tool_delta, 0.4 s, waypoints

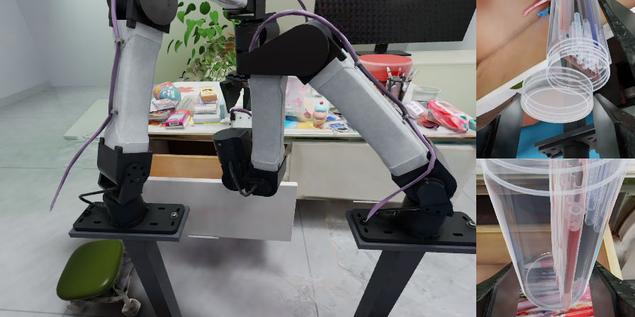R 9 362 599, 15 5 99, 99 -1 -15, 51. L -7 238 609, 0 100 2, 71 1 -71, 54. Camera 819, -2 54 84, 100 4 0

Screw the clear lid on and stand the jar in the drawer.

R500500500500500500486 L506515499498499486487
